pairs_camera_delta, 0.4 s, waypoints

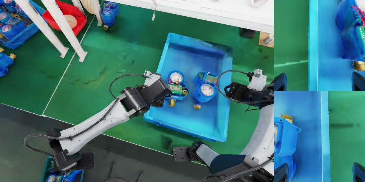R 448 2 630, 6 -20 98, 95 32 1, 79. L 69 10 634, 27 -17 95, 95 21 -24, 79. Camera 802, -2 -35 -94

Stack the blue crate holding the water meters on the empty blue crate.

R: position x=+2 y=-1 z=-1 rotation rx=+0.0 ry=+0.6 rz=-0.4 grip=+1 | L: position x=-1 y=+3 z=+3 rotation rx=-0.7 ry=-0.2 rz=+0.2 grip=+1
